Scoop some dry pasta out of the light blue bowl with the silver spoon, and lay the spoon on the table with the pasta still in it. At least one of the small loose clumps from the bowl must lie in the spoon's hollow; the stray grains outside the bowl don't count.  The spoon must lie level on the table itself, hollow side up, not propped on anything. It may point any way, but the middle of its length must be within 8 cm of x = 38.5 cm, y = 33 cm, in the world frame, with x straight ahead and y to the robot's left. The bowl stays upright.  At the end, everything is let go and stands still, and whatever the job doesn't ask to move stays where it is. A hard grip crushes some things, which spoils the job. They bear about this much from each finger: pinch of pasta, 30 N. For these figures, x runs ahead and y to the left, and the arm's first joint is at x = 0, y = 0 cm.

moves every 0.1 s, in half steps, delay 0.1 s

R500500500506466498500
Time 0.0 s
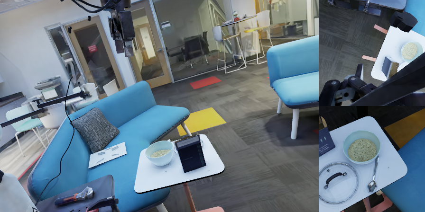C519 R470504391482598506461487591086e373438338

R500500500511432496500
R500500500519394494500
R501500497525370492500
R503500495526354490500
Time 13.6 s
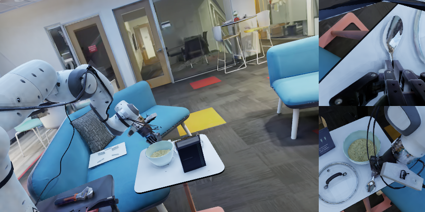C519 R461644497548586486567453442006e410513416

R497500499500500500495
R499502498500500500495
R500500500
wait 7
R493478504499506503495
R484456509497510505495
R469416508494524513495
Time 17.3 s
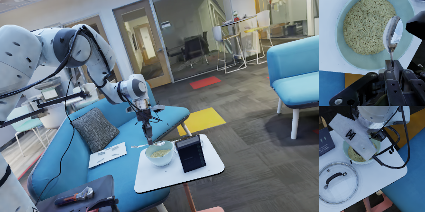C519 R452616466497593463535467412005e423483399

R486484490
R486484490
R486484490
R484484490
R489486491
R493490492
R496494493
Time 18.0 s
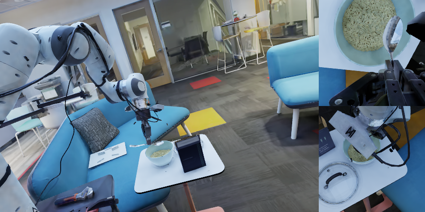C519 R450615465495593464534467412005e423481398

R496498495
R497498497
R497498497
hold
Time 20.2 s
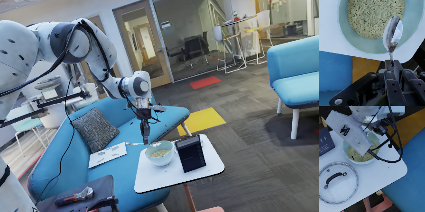C519 R447613465478593470536479409005e427481395

R487508513517496560495
R484514516517496560495
R485516518520494561495
R487516519520496561495
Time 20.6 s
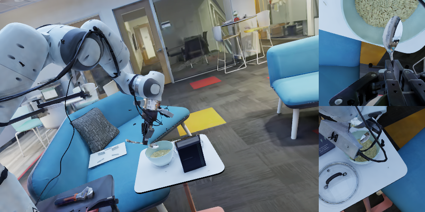C519 R445613464455586477539496408005e435486390

R490522520520496561495
R492530520520496561495e565652481
R492538520515496548495e553644483
R493542519514498536495
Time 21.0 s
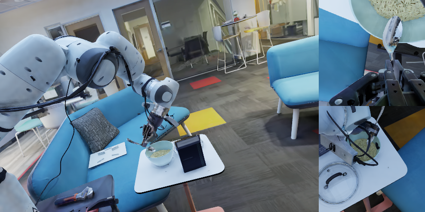C519 R442616465434573483540514409005e443498388

R502538512509498522495
R504530507504496513495
R506520504502496508495
R507516502502494506495e513558489
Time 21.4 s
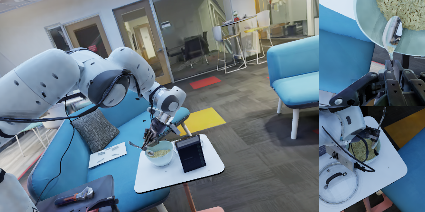C519 R441621467427567487536521409005e447509387

R506512498502494506495e516556484
R506516498500496506495
R509520495499500509495
R510520493498500507495
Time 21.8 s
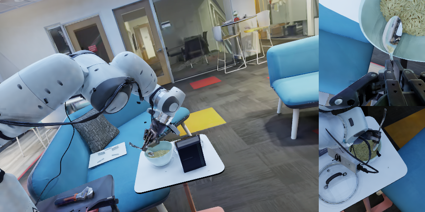C519 R440623468428568486539523411005e448512386

R508516493498500507495
R508510493498500507495e509542489
R508504493497500505495e509536489
R508504491497500505495
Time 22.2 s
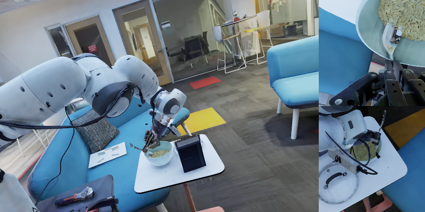C519 R440625468428568486539523411005e448515386

R508504491498500507495
R510504491497500505495
R509504489496500506495
R509504489496500506495
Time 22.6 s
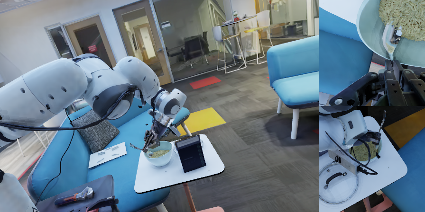C519 R440625468427567486538523411005e448516385

R509504489497500505495
R510504491497500505495
R510504491497500505495
R510504491497500505495
R510504491497500505495
R510504491497500505495
R508504491
R506506494
R505506496
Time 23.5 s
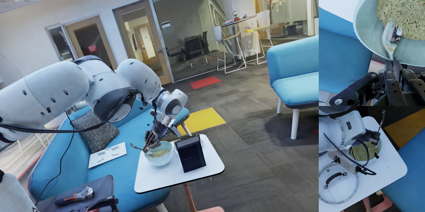C519 R441624468426566486538523410005e449517384

R503506497
R503506497
R503506497
R503506497
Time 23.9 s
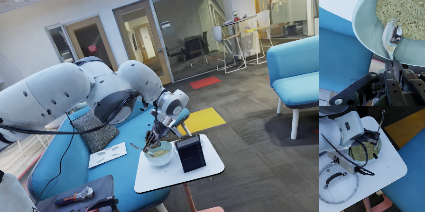C519 R441624467425565486537524410005e449518384

R503506497
R503506497
R513504494
R522500491496498495495
R532500488
R537500486
R540500487e506516492
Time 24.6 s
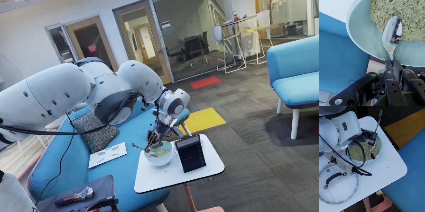C519 R444625466427566485538522410005e449519384

R540498487e506520492
R539500490
R535500493502502499495
R530502495499502492495
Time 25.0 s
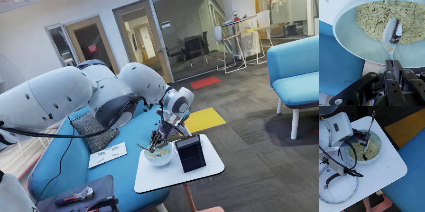C519 R450625463428567483539520410005e450521383

R526504496497500484495
R522506497495500477494
R522508497492498469495
R520510498492498463494
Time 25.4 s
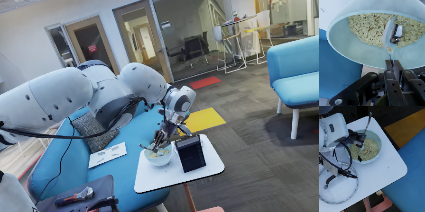C519 R454625463431570482539516409006e450521383

R517510494492498461494e501438491
R514508491492498461494e500434494
R513504487490498461494
R513502487490498461494
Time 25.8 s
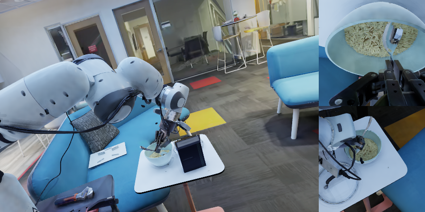C519 R457627463443579479541505409006e450516383

R516500484490498461494
R512500486489496459494
R508500487491496459494
R501494489490496455495
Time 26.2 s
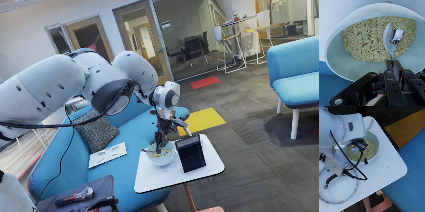C519 R458629463458587473541491409005e448510385

R495488491487498454495
R491480490485498448495
R486472494485498446495
R484462495486496444495
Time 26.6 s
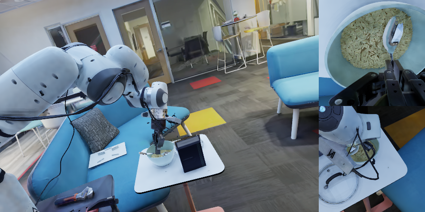C519 R457630463478591466537475411005e443504389

R482456495485496442495
R486450494487498441495
R487448492488498443495
R491450490496498442495
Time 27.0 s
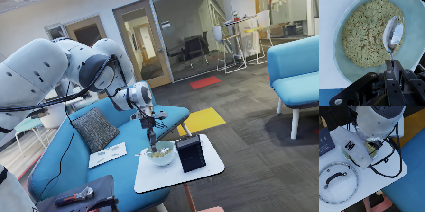C519 R454626465501591459531460413005e436497395

R492452488501498445495
R495456485507498443495
R498460486511498444495
R500468485511498461495
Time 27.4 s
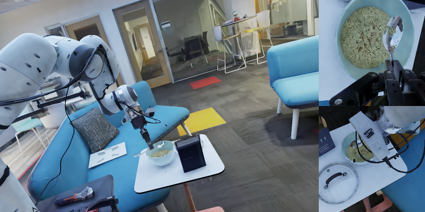C519 R452622466526586457518452414005e428491400

R499474484508498479495
R501478485508500491495
R506482487507500496495
R505484488506500498495
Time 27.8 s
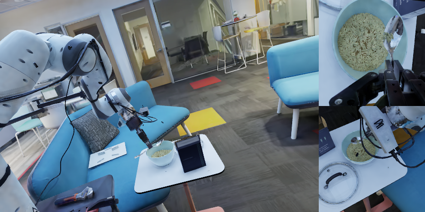C519 R452620465537583459512451414005e423487402

R501486489
R497486490
R498486492
R496486493
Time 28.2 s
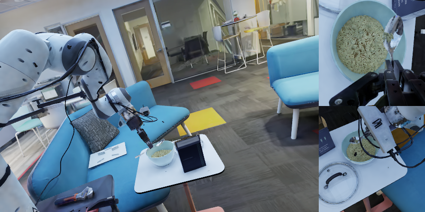C519 R453620465538583459512452413005e423487401

R495488491
R494490489
R494494489
R495494491
